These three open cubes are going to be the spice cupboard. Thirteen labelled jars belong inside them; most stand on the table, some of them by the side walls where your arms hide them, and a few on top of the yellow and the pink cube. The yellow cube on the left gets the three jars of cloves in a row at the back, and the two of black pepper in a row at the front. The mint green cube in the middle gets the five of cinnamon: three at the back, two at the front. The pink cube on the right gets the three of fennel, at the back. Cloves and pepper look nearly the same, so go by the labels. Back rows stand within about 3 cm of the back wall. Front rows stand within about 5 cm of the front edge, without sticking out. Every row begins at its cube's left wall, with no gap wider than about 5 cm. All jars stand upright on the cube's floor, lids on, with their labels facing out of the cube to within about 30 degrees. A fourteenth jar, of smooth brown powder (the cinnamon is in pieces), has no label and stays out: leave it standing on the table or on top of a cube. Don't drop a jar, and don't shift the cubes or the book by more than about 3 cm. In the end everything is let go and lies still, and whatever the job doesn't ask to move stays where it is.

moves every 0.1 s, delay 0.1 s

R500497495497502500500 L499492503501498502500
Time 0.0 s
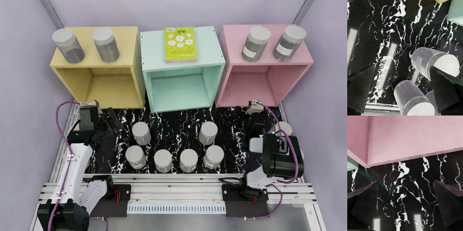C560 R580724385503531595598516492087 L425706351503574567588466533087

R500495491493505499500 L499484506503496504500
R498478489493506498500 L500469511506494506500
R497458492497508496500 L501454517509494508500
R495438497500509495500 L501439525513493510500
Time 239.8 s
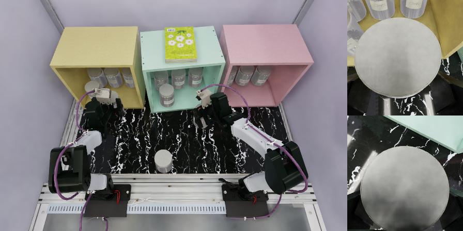C560 R527714373457567560581500558081 L417712392509531595600499491081

R478492513506492504490 L491489522507499501490
R482492510505494504490 L495486519507500501490
R484493509505495504490 L498485518507501501490
R485494507504495504490 L498487516507501501490
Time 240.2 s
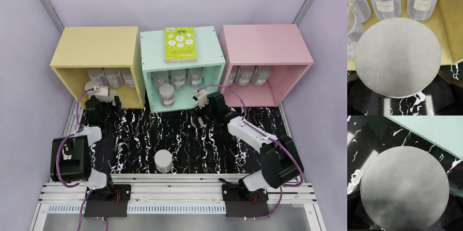C560 R525716374455567559579500561081 L415715395507531595600499493081

R486497506503495503490 L498488515506501501490
R487499504503495503490 L498488514506501501490
R488501503502495502490 L498488514506501501490
R489500502502496503490 L499486513506501501490
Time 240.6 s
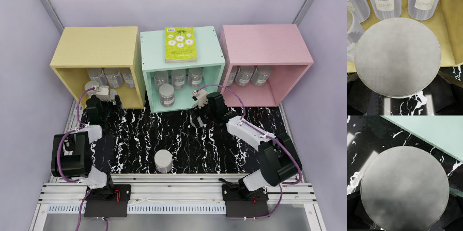C560 R524717375454566559579500561081 L414717397507532594600499493081

R489499501502496502490 L499485512506501501490
R489498500502496502490 L499483510506501501490
R490498499502496502490 L499483510507501501490
R491498499502496502490 L499484509506501500490
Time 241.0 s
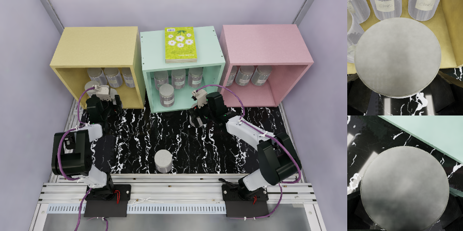C560 R524717376454566559579500561081 L414717397507532594600499493081

R491498500501496502490 L500484509506501500490
R492499499501496502490 L500485508506501500490
R494500499500497501490 L500489506504500500490
R497500499 L500494503
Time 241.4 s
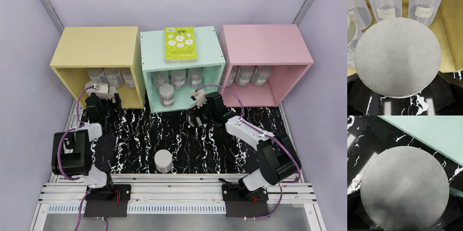C560 R522717376451565559577500563081 L414713400508528596600499492081

hold
hold
hold
hold
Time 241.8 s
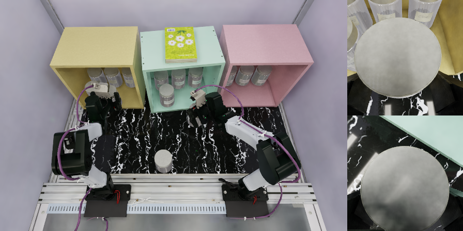C560 R522717375451565558577501564081 L414712400508527596600500492081

hold
hold
hold
hold
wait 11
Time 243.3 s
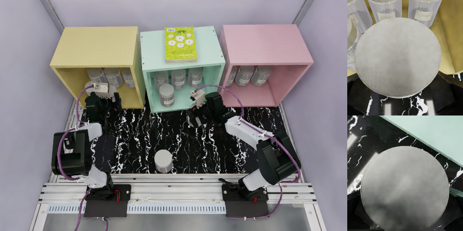C560 R522717376451565558577501564081 L414713400508528596600499492081

R500505502501500501490 L500503510501500500490
R499510504502500501490 L500506519502500501490
R499516504 L500512529
R499518503 L500516531
R499515503 L499513527
R499510503 L501506524503500500490
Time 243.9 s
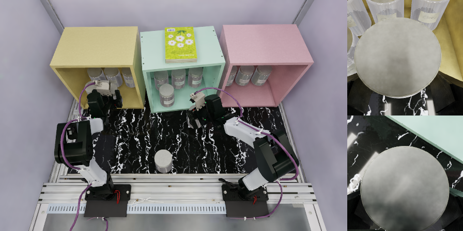C560 R522723375451565558577501564081 L413719408507530595600499493081

R499507503502500501490 L502500522504500500490
R500507502 L503498520504501500490
R500508501 L503500517503501500490
R500506501 L503502510
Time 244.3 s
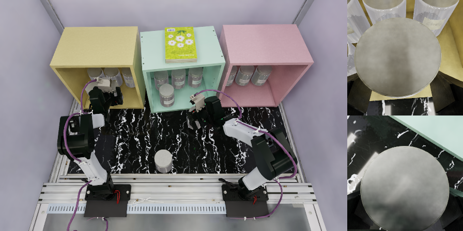C560 R522725375451565558577501564081 L412719413507528596600499493081

R500504501 L503504508
R500501502 L504506506
R500500502 L504507508
L504508508
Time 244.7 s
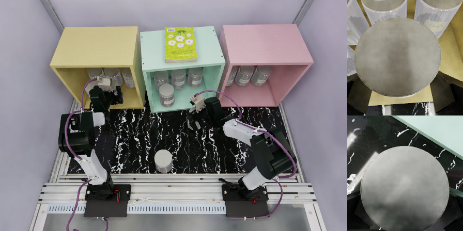C560 R522725375451565558577501564081 L412721415507529595600499493081

L504505507
L504502506
L504498505
L503497504503500500490
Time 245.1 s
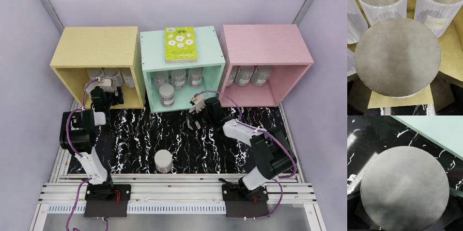C560 R522725375450564559577500564081 L413723416507529595600499493081

L503498504
L503499503
L503499503
L502500502
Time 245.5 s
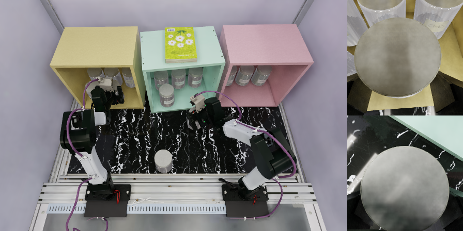C560 R522725376450564559577500564081 L413722416508528596600499492081

hold
hold
hold
hold
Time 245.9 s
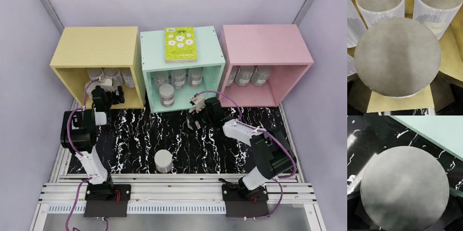C560 R522725376450564559577500564081 L413722417507527596600499493081

hold
R500501500499500500514 L500501499500500500514
R500501500499500500507 L500501499500500500507
R499501500499500500507 L500501499499500500507
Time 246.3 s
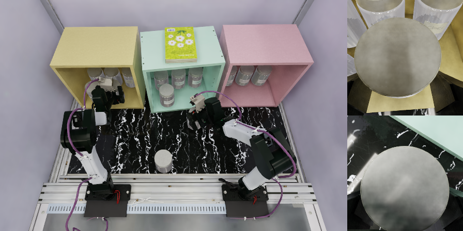C560 R522725376450564559576500564083 L413722417507526596600499493083

R499501499 L500502498
L500504498
L500505497
L500505497
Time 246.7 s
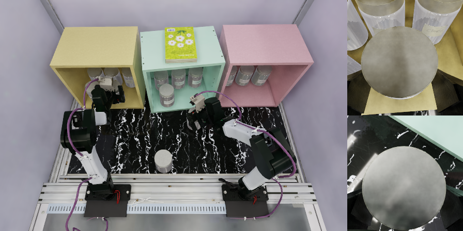C560 R521725376450564559576500565086 L413721417507525597600500493086

R507497488497500499500 L499504491498501500500
R515492478495499497500 L497501486
R522483469495500498500 L497499480
R527473464496500498500 L497498473
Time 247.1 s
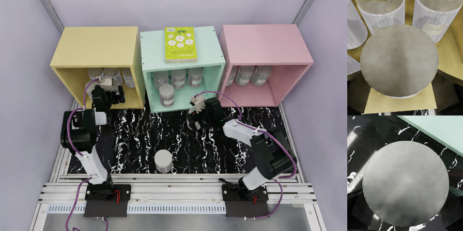C560 R523724373450566557576501565086 L414722416507527596600499493086

R526475467497501499500 L498497472
R524477470498504499500 L496494468
R523482470498506499500 L496494463
R518488474498510499500 L494495454499500500500
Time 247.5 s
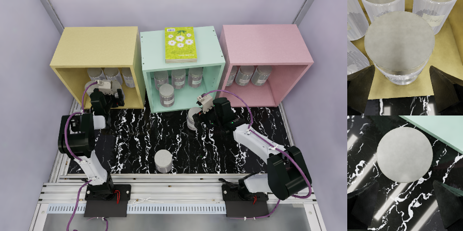C560 R529713366450563559577501564086 L413721409507528596600499493086

R514490481500514500500 L493493450499499501500
R509495486500520500500 L492490450498497501500
R506502487499523500500 L491492449496495501500
R504502486500528500500 L490494449495493500500
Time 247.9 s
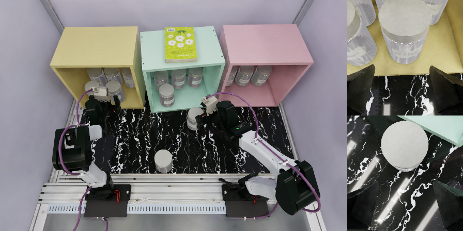C560 R530709362456561565583500556086 L411715396505526596600499496086

R505499487501532501500 L488497447493491500500
R504498485503535502500 L487500447492489500500
R504498485504538502500 L487502447491488499500
R503499484505539501500 L487504447490488499500
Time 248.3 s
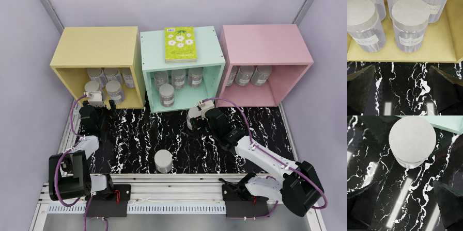C560 R525709357470560574593501537086 L409706384497525597600500503086

R504499485505540501500 L486507447489488498500
R504498487506540500500 L486508447489488498500
R503492490508539500500 L487509449490488498500
R501487492509538500500 L489511453490489498500
